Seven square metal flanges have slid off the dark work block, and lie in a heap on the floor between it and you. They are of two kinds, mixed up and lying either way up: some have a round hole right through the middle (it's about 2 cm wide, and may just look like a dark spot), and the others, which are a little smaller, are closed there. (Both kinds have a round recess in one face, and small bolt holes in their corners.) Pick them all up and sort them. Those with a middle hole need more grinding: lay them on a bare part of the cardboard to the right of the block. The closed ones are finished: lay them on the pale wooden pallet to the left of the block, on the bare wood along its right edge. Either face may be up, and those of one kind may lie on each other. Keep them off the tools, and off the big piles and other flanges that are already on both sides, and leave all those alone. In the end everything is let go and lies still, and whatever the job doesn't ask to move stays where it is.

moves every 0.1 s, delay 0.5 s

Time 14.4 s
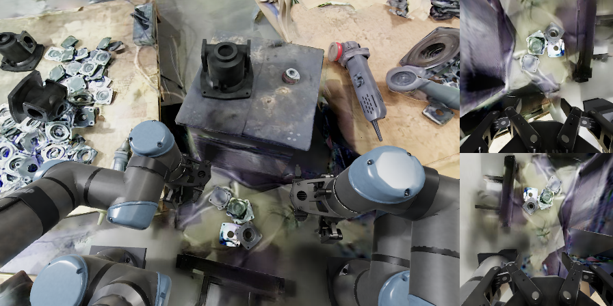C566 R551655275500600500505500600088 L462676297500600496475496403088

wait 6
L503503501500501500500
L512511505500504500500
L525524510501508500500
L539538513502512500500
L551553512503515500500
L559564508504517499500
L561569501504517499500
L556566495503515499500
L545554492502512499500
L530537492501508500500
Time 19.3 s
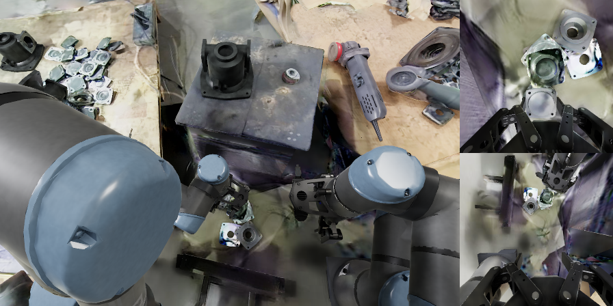C566 R551655275500600500505500600088 L487715298500600499452499412068

L500477501
L499479496
L498482491
L497485488
L497490488
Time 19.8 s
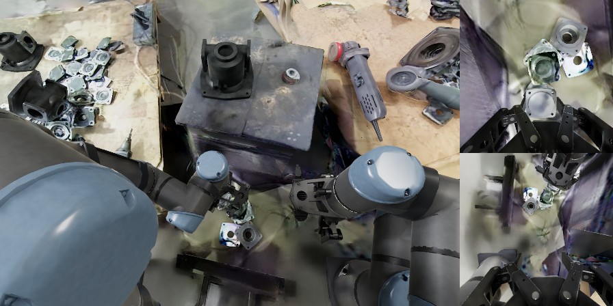C566 R551655275500600500505500600088 L487708298500600499452499412068

L498493491
L499496494
L499498497
L500499498
hold
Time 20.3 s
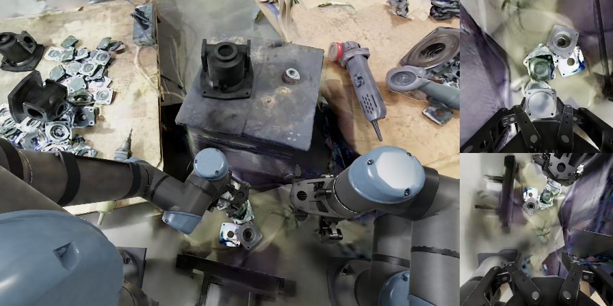C566 R551655275500600500505500600088 L487703297500600499452499412068

hold
L496496502500498500490
L487486508500493500490
L472471517500485500490
L454455525500477500490
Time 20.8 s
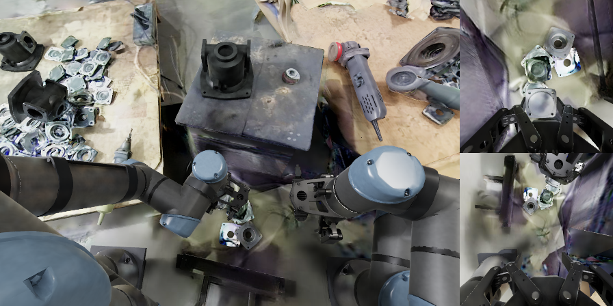C566 R551655275500600500505500600088 L486702295500600499452499412068

L437441528500469500490
L422432525500462500490
L413428517501458500490
L410429506501456500490
L413434495501457500490
L422443487500460500490
L436455482500465500490
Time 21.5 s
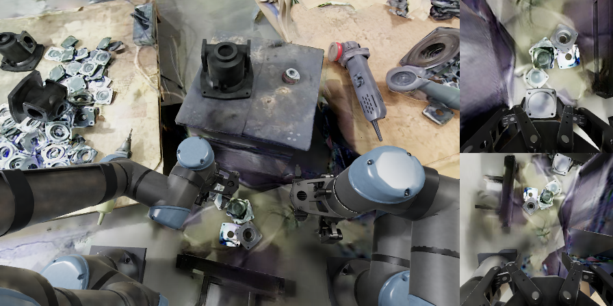C566 R551655275500600500505500600088 L477692301500600499467499406068

L454468483500474500490
L471480487500482500490
L483489491500490500490
L491494495500495500490
L496498497
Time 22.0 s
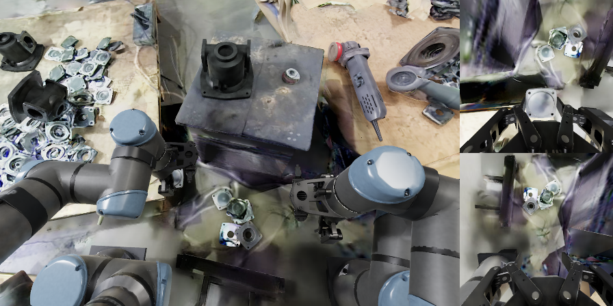C566 R551655275500600500505500600088 L452672304500600500510500401068

L498499498
hold
hold
hold
hold
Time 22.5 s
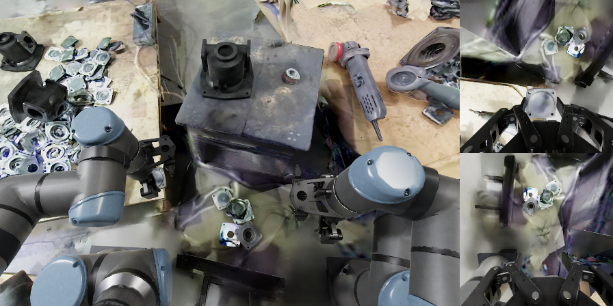C566 R551655275500600500505500600088 L442665300500600500528500404068

L498499505500499500490
L494496520500496500490
L488492542500493500490
L479489570500489500490
L470491596500486500490
L460497617500483500490
L466501596500486500490
L459511604500485500490
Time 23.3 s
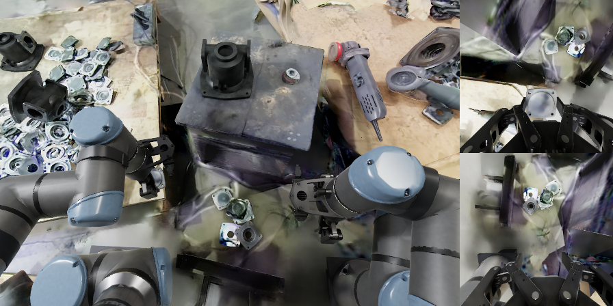C566 R551655275500600500505500600088 L442665301500600500530500404068

L454522608501484500490
L447532614501483500490
L457529590501487500490
L457534584500487500490
L462535571500489500490
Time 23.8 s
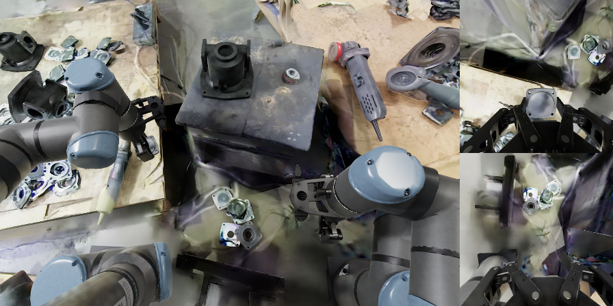C566 R551655275500600500505500600088 L433663330500600499544499410068

L468530557500491500490
L477523540500494500490
L486515525500496500490
L493508514
L496504507
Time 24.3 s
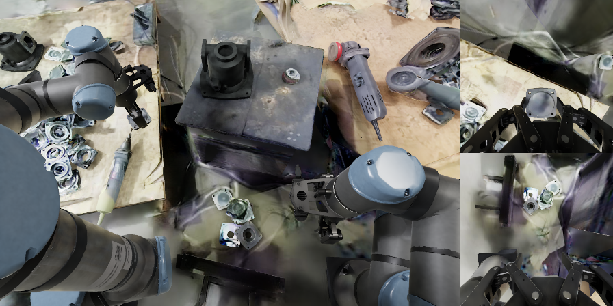C566 R551655275500600500505500600088 L421670357500600500555500417068

L498502504
L499501503
L499500502
hold
hold
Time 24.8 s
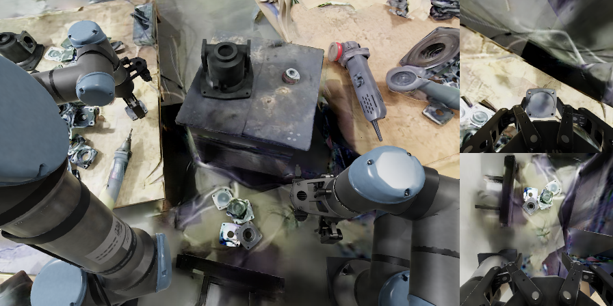C566 R551655275500600500505500600088 L415677368500600500561499420068

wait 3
L500506502
L500513501
L500518501
L501522501
L501524500
L501522499
L501519499
L501517499
L501514498
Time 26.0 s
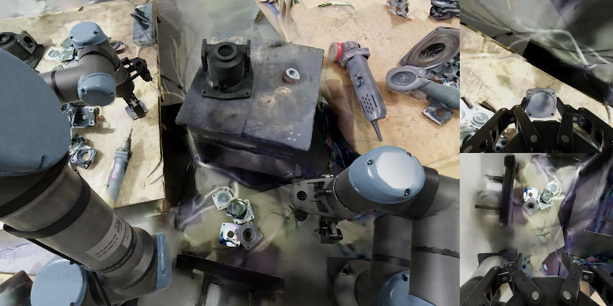C566 R551655275500600500505500600088 L414679369500600500561500421068

L501512498
L501509498500500500520
L501507498500500500520
L501504498500500500520
L501503498500500500520
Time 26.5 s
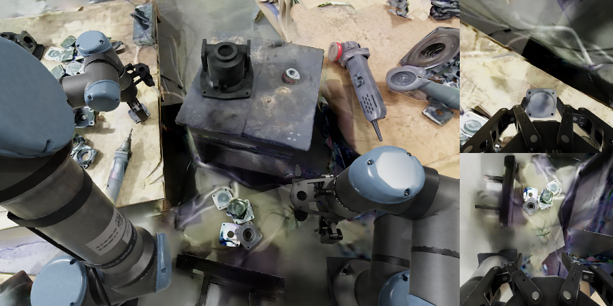C566 R551655275500600500505500600088 L414685370500600500561500421068

L501502498500501500515
L501502498
L501496498
L502489498
L502483498
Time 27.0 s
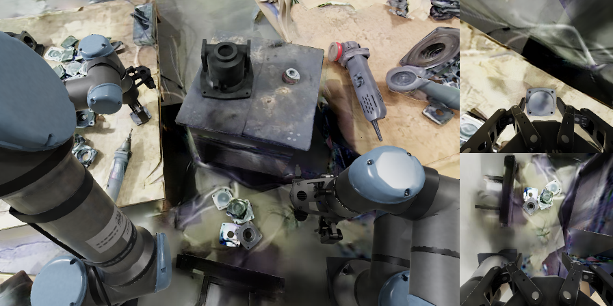C566 R551655275500600500505500600088 L414687370500600500561500421081

L501478499
L501475500
L501476500
L501481500
L501487500
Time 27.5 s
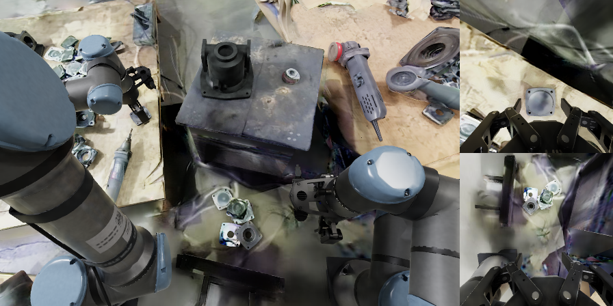C566 R551655275500600500505500600088 L414687369500600500561500421088

L501492500
L501496500
L501497499
L501498499
hold
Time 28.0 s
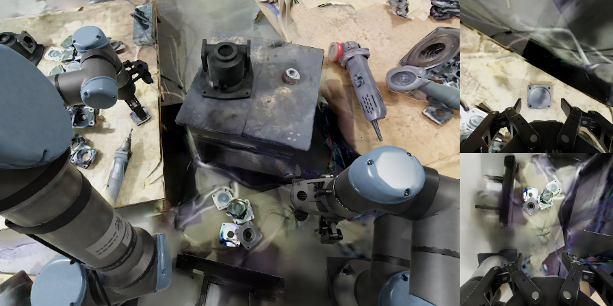C566 R551655275500600500505500600088 L414680369500600500561500421088

hold
hold
hold
hold
hold
